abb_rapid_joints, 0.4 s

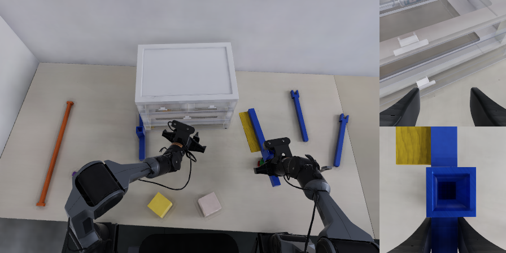R joints -8 79 -34 11 33 -24, 257 -280 91, 30 8 -95, 24 -97 -1, 22. L joints -51 113 -53 -58 -25 39, 372 11 80, 74 -27 -62, -35 -94 -1, 47. Camera 10 -6 937, 41 2 -91, 5 -100 0
T_ROB_R: MoveAbsJ [-8.4,79.2,-34.1,11.4,32.8,-23.9], vmax, fine, tool0;
T_ROB_R: g_MoveTo 22.1;
T_ROB_L: MoveAbsJ [-50.6,113.2,-53.0,-57.5,-25.1,38.7], vmax, fine, tool0;
T_ROB_L: g_MoveTo 46.9;

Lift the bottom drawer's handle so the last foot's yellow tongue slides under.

T_ROB_R: MoveAbsJ [-0.1,90.1,-44.3,2.1,28.6,-2.4], vmax, fine, tool0;
T_ROB_R: g_MoveTo 0.0;
T_ROB_L: MoveAbsJ [-56.3,118.0,-55.1,-68.4,-37.9,36.0], vmax, fine, tool0;
T_ROB_L: g_MoveTo 48.3;
